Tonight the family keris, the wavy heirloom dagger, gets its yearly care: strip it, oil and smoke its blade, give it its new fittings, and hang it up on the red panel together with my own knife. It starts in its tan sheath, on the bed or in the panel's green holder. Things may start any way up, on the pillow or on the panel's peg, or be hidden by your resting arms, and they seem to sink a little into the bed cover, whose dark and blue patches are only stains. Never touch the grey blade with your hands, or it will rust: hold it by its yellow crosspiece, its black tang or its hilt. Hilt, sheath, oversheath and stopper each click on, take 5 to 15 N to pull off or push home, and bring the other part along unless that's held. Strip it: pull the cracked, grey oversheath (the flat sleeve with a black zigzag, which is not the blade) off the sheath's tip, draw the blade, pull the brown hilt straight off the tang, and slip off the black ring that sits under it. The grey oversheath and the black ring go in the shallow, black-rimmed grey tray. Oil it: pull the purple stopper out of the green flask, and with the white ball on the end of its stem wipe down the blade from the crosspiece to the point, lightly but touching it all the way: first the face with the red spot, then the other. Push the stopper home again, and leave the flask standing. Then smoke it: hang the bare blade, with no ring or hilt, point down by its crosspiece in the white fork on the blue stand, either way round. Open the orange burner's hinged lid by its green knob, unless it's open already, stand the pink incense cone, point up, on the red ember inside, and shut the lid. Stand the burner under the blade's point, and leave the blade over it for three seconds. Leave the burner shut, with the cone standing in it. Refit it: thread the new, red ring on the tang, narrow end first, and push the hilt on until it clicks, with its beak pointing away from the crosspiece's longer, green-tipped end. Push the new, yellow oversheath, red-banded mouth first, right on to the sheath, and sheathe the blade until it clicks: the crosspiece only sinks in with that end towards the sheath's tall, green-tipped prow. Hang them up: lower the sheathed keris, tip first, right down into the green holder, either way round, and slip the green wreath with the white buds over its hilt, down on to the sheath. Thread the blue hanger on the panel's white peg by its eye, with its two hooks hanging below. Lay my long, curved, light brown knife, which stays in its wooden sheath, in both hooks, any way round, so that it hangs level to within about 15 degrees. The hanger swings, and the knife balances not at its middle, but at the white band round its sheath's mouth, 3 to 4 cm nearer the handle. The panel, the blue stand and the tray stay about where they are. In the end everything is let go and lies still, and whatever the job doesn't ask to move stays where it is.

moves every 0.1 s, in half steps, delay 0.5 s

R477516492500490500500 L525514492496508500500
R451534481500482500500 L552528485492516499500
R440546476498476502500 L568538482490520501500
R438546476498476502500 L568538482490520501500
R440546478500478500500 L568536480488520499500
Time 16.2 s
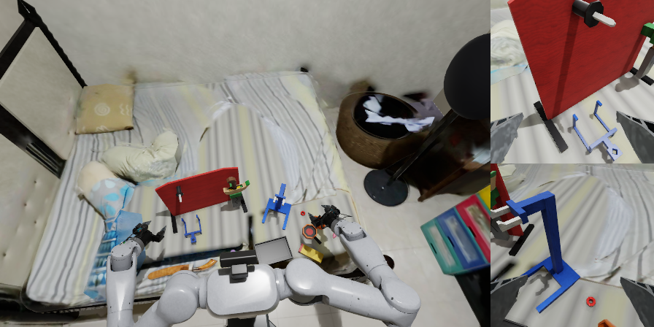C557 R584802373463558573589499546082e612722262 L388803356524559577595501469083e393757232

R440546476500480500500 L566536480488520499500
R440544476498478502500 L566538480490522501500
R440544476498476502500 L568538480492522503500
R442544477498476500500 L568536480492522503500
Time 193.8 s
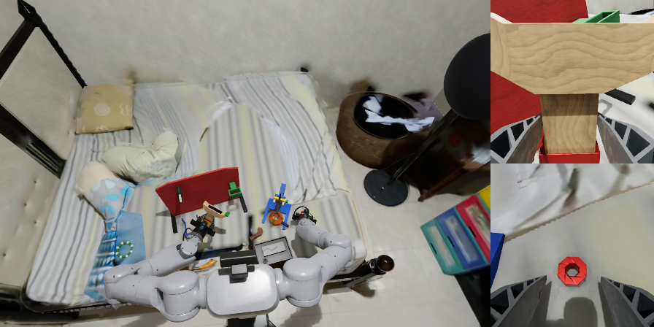C557 R587879397517575563597500474048e591767312 L447829377530542586587526458044e380753282

R498500500500500500472
R498500500500500500472
R498500500500500500472
R500482500
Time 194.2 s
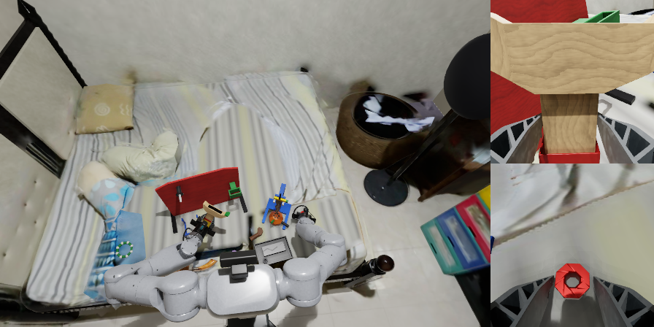C557 R587882399518575563596500473028e587769314 L447829377530542586587526458044e380753282

R500464500
R510420503502498498490
R518390502502496498490
R528372501502494500490
R534372499502492500490
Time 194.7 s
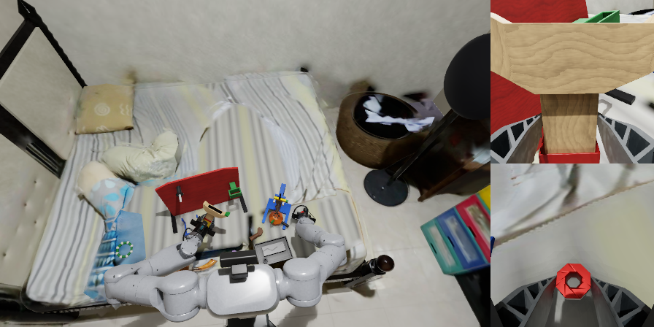C557 R586881398518576563596500473028e589767313 L447829377530542586587526458044e380753282

R522370496502490498490
R511370495502490498490
R491372493504490500490
R485372493504492498490
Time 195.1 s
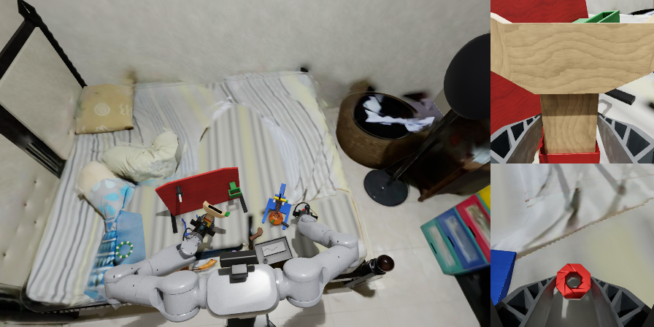C557 R587864398515576563597500476028e599756309 L447829377530542586587526458044e380753282

R467378491502492498490
R455380492502490500490
R443388491502490502490
R439392490504490500490
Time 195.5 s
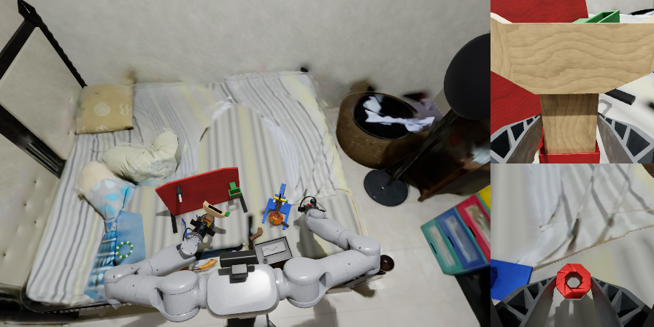C557 R588839396511576564599500484028e609741301 L447829377530542586587526458044e380753282

R426396491504488500490
R423400491502488500490
R417404490504490500490
R412406492504490500490
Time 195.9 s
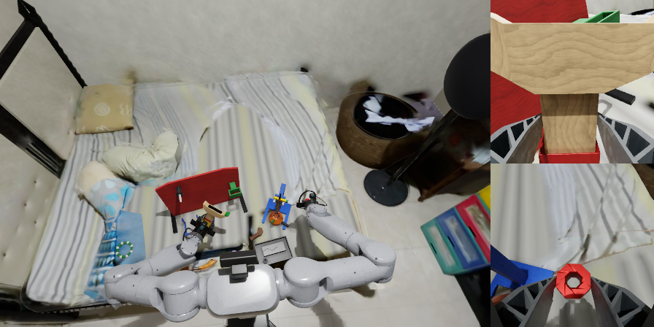C557 R580817393507576564600500490028e612732293 L447829377530541586587526458044e380753282

R402414491502488500490
R398416493504486502490
R422452501504488502490
R455484508504494500490
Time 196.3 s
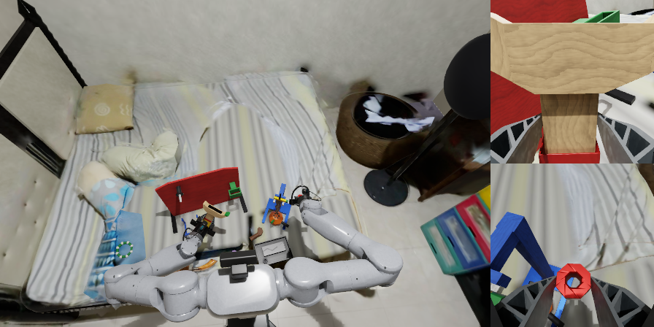C557 R563796389502576565600499498028e613729292 L447829377530541586587526458044e380753282

R475504508
R481506508500498500490
R485506507
R489506505
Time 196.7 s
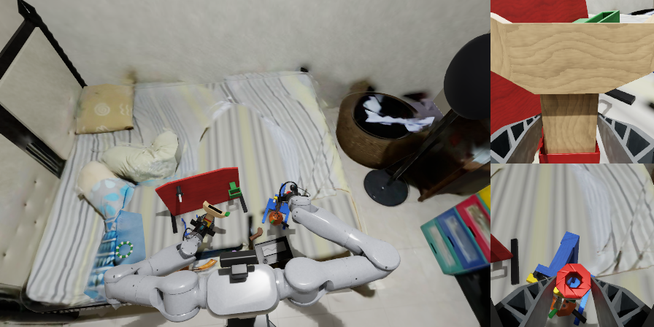C557 R548784388497575566600500504028e612730296 L447829377530541586587526458044e380753282

R491504505
R491504505
R491504505500498500490
R492506503
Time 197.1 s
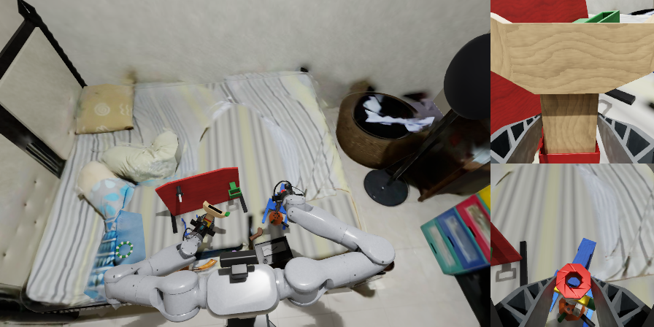C557 R544785389496575566600500506028e610732301 L447829377530541586587526458044e380753282

R496504502
hold
hold
hold
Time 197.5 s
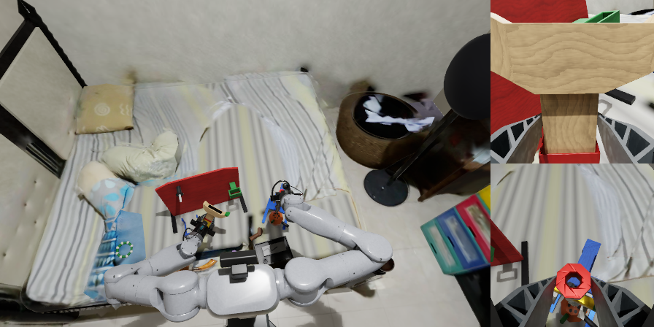C557 R542786390496575566600500507028e610733303 L447829377530541586587526458044e380753282

R502504502504502500490
R502508502506502499490
R500514496
R498514496
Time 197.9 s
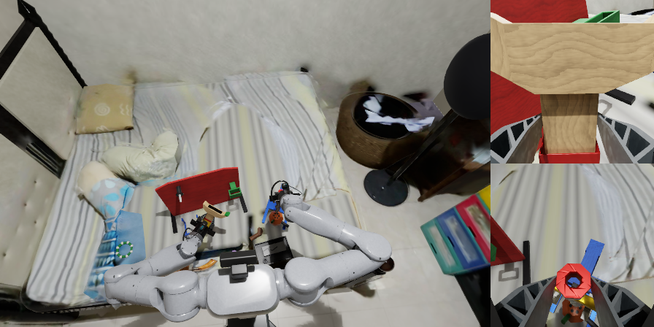C557 R541786390496575566600500507028e609734303 L447829377530541586587526458044e380753282

R498512498
R498510500
R498510500
R498510500
R498512500
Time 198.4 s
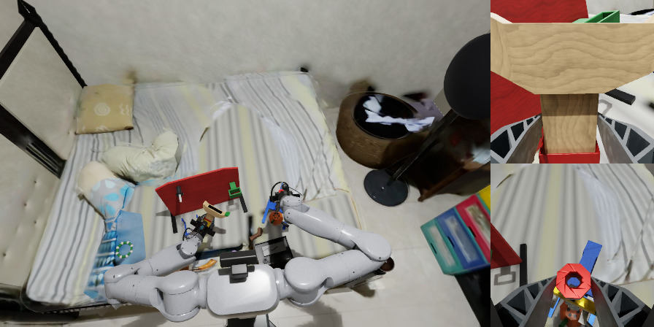C557 R542788390497573568600499506028e609734303 L447829377530541586587526458044e380753282

R500510500
R500510500
R500510500
R500512500
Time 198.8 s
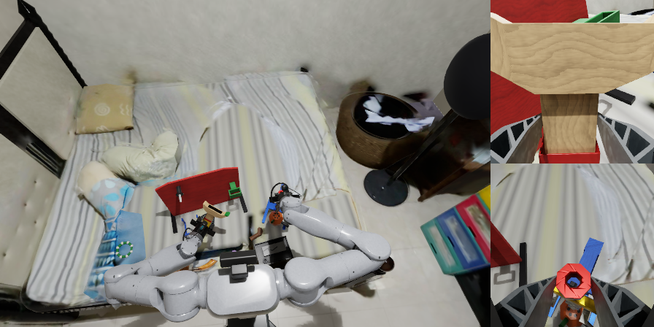C557 R542789390497573568600499506028e609734303 L447829377530541586587526458044e380753282

R500510500
R500510500
R498512500
R498512498
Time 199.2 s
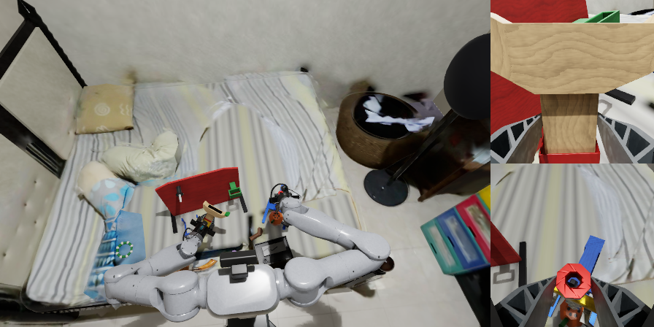C557 R542791390497573568600499506028e609735303 L447829377530541586587526458044e380753282

R498510498
R500510500
R500512500
R500512500
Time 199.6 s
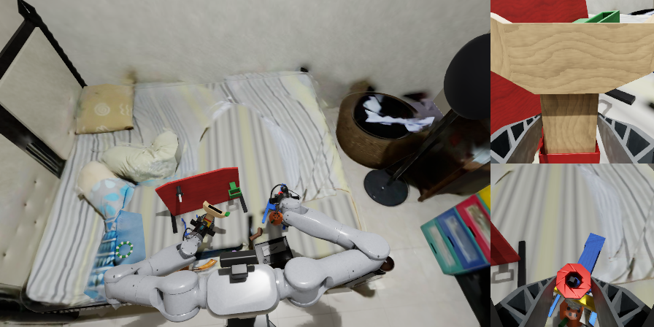C557 R542793390497573568600499506028e609735303 L447829377530541586587526458044e380753282

R498510500
R498510500
R500510500
R500512500
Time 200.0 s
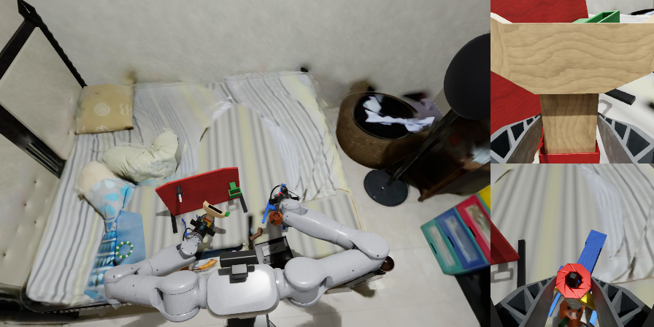C557 R542795390497573568600499506028e609736303 L447829377530541586587526458044e380753282

R500510500
R498510500
R500510500
R500512500
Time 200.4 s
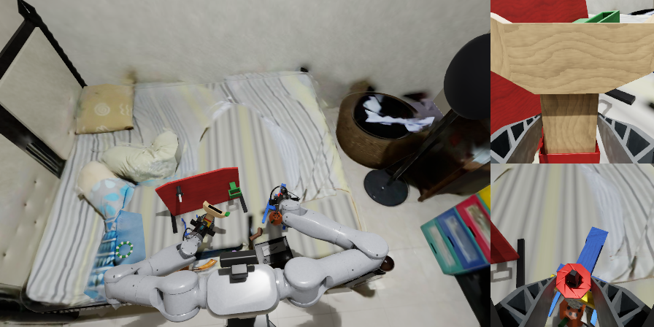C557 R542797390497573568600499506028e609736304 L447829377530541586587526458044e380753282

R500510500
R498506500
hold
hold
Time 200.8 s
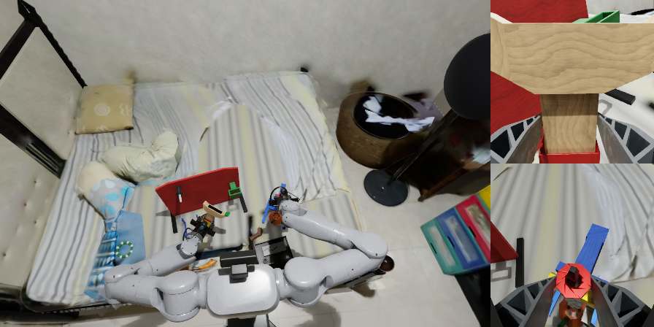C557 R542799390497573568600499506028e609737304 L447829377530541586587526458044e380753282

hold
hold
R500502500500498500514
R500500500500498500514
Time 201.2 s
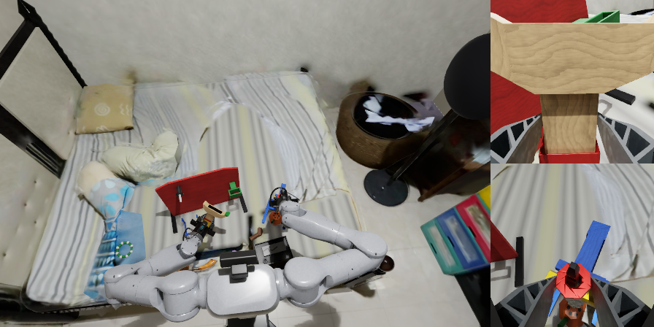C557 R541800390496573568600499506028e609737304 L447829377530541586587526458044e380753282

R502500500500500500513
hold
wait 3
R502494474
R501488448
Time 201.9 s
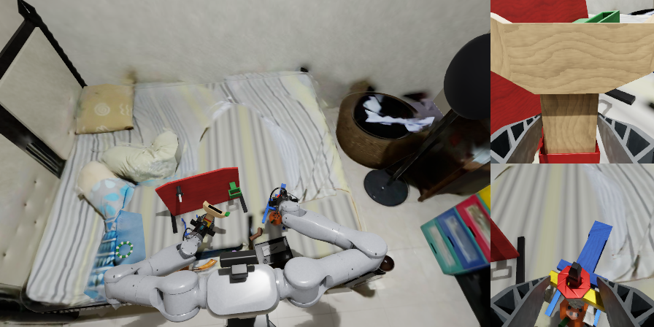C557 R541800390496573568600499507041e609737303 L447829377530541586587526458044e380753282

R487504445491510507500
R478522458483522512500
R462538472478524516500
R454544478478524518500
R456554480478528516500
R454558480481528514500
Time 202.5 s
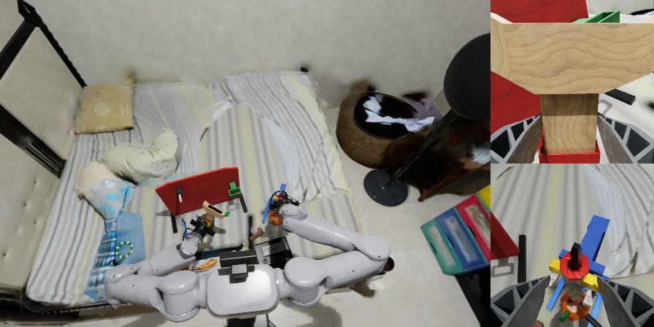C557 R542799383497575566600501503041e609737303 L447829377530541586587526458044e380753282

R452562477481528514500
R456566476479526512500
R469546483485516509500
R471546485487516507500e473516530
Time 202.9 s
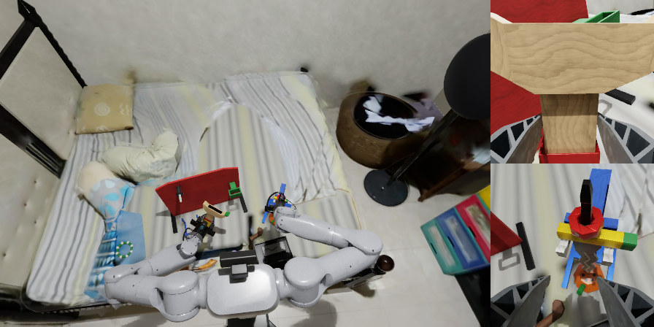C557 R535808378501584554598511481041e605742309 L447829377530541586587526458044e380753282

R469558483485524507500e467518535
R469548487488518505500
R469550487488518505500
R471560483486522505500
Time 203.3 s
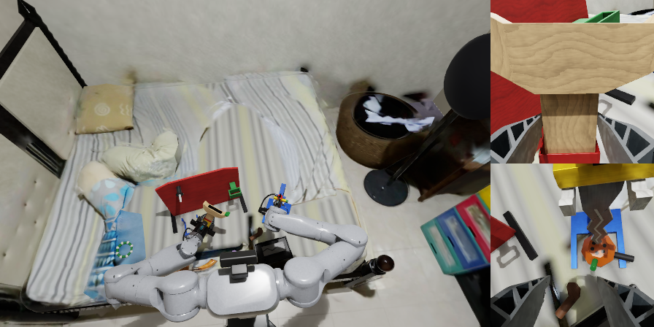C557 R528819374503590543591515462041e598750317 L447829377530541586587526458044e380753282

R472562481486520505500
R470562481488520505500
R469566483488522505500e460522522
R468568481486522505500e458520522
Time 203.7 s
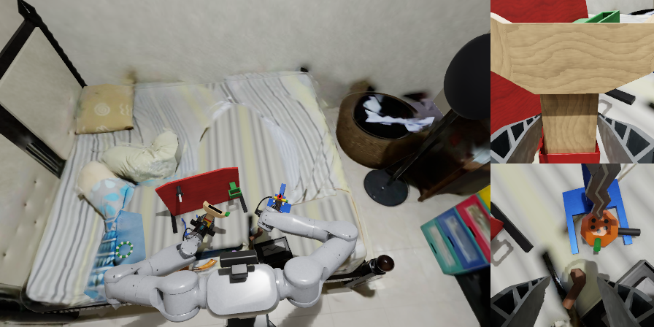C557 R524830371505594535583515447041e592754321 L447829377530541586587526458044e380753282

R473564489488520501505
R471566487488520501505
R471568483488520503500
R477548488492514501500
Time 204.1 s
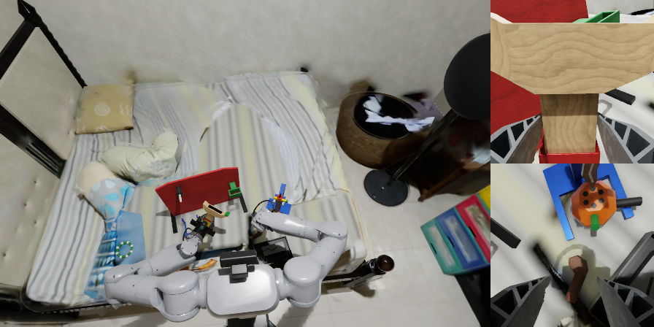C557 R519843367507597524573512432041e585761324 L447829377530541586587526458044e380753282

R481540488494512501500
R481536490494512501500
R483534490494512501500e473512506
R484528495494508501500e475508508
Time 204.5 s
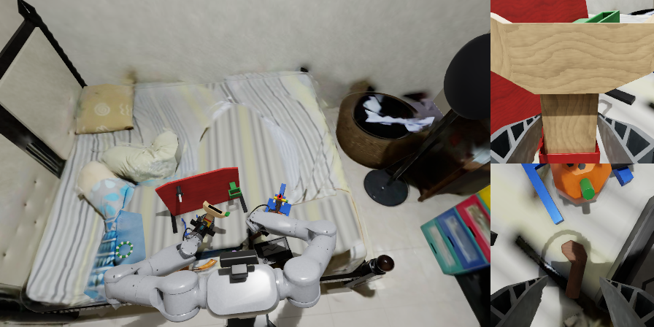C557 R514856365509599515562506422046e577766327 L447829377530541586587526458044e380753282

R490520499496506500500
R490516499
R488514495498504502500
R490512495
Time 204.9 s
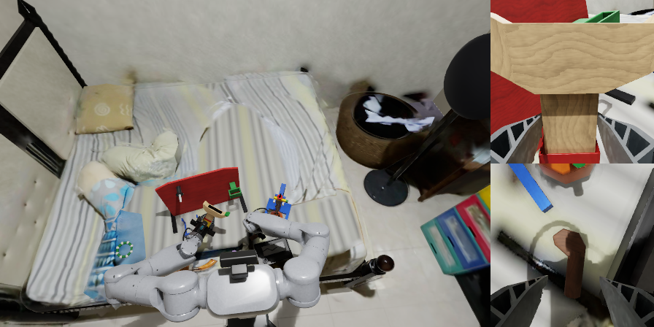C557 R511864363509599509554503416046e572771326 L447829377530541586587526458044e380753282

R492510497498504500500
R492508497
R492508497498504502500
R492508497
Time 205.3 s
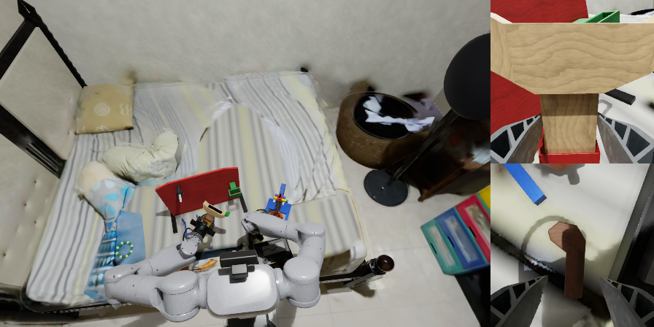C557 R510868363510599507551501414046e568772327 L447829377530541586587526458044e380753282

R496506500
R494502499
R496500500
R496498500
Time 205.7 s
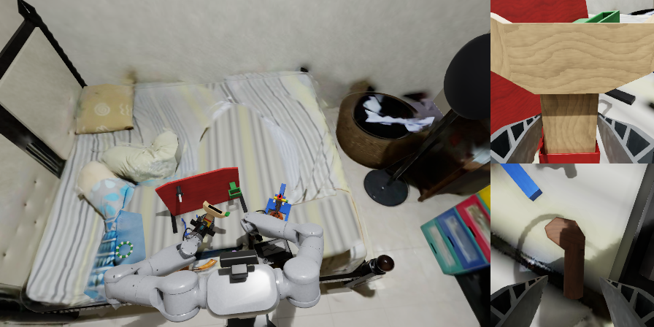C557 R510870362510599505549500413046e567773326 L447829377530541586587526458044e380753282

R496498500
R496498500
R496498500
R496498500
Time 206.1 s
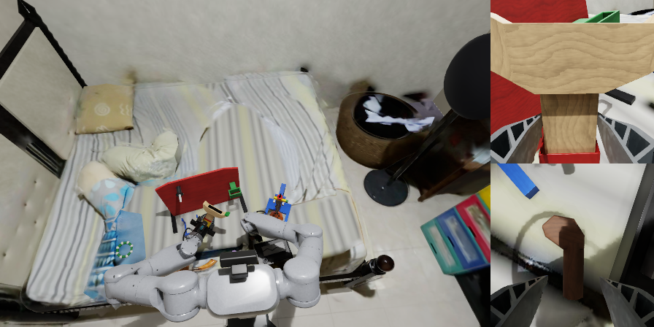C557 R509870362510599505549500413046e566774326 L447829377530541586587526458044e380753282

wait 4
R500524502
R502550504
R506556499
R506550497
R504534498
R504524498
R500512500498500500460
R500506500498500500460
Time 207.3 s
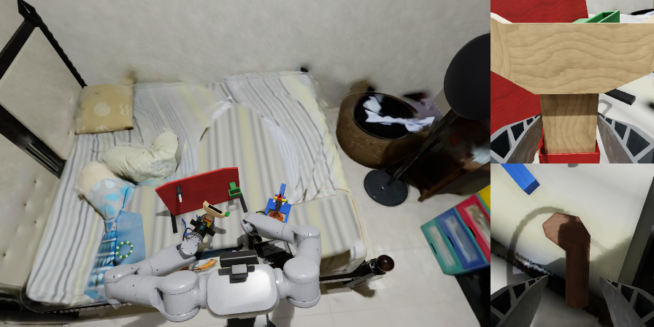C557 R509878363509599505549500413046e563776325 L447829377530541586587526458044e380753282

R500502500500500500467
R502502500500500500477
R502502500500500500477
R502500500500500500477
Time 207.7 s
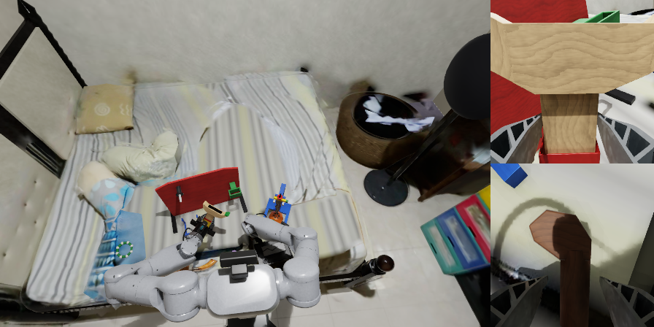C557 R510882363509599505549499413028e561778324 L447829377530541586587526458044e380753282

R502478500
R502458500
R510438503510494501490
R518430500516486503490
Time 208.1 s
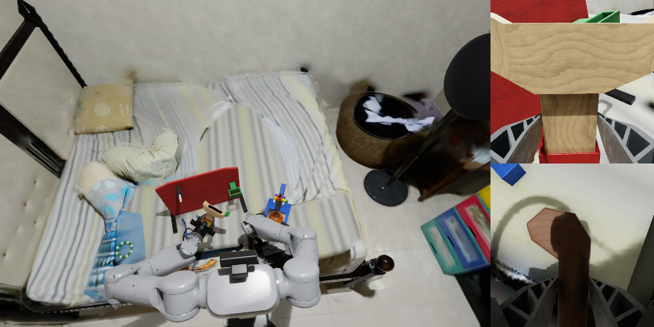C557 R510882362509599504549499413024e563777324 L447829377530541586587526458044e380753282

R527436492522478506490
R529442495527476509490
R531442489527474509490
R531438487527474509490
R531436489527474509490
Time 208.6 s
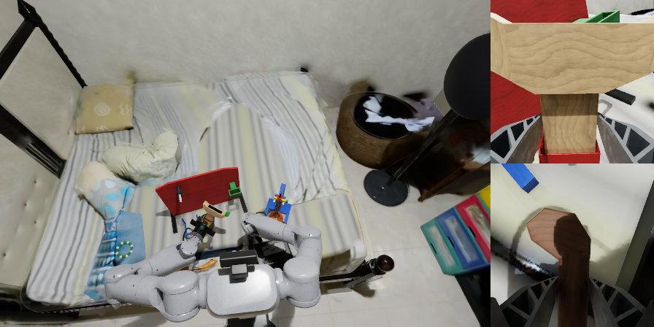C557 R510871362507599510553505415024e569774324 L447829377530541586587526458044e380753282

R531436491527474509490
R535432495530480503490
R536430497534488497490
R530426501538490498490
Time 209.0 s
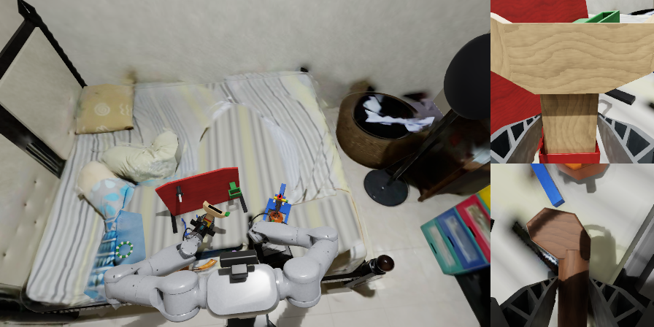C557 R513859361496595530567525430024e584767320 L447829377530541586587526458044e380753282

R528428499536490497490
R530428503536490497490
R528428507536490497490
R529432509535496491490
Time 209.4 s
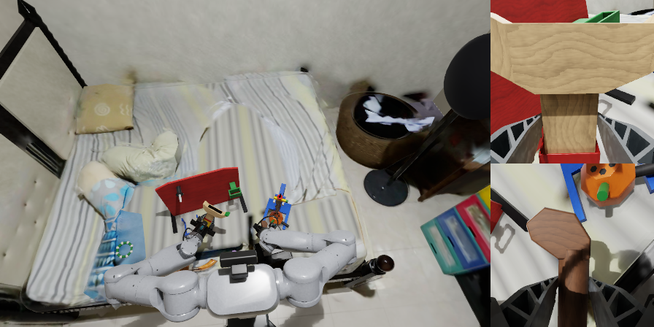C557 R518845361488586550575541448024e596758313 L447829377529541586587526458044e380753282

R529434511533500487490
R523434512532504483490
R523434516532506481490
R514434519532506481490e497518494
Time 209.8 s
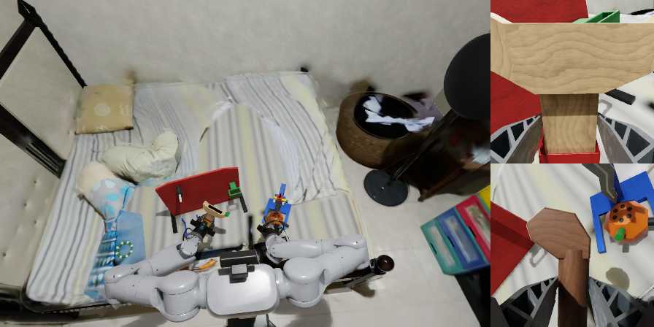C557 R523829362483569571579552468024e603752308 L447829377530541586587526458044e380753282

R516434522532506481490e495522488
R516440520530508481490
R518440522528508480490
R516444526524512476490
